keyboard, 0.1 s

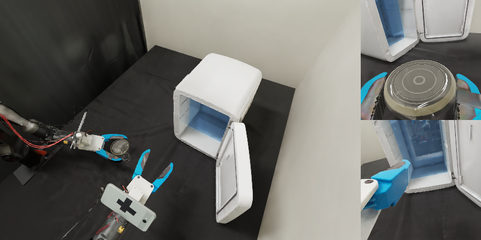R -78 610 263, 51 10 86, 81 27 -51, 78. L -257 750 372, 97 25 -4, -6 8 -99, 87. Camera 874, 0 82 58, 100 0 0

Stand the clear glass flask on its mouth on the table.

R> x1 L> z39
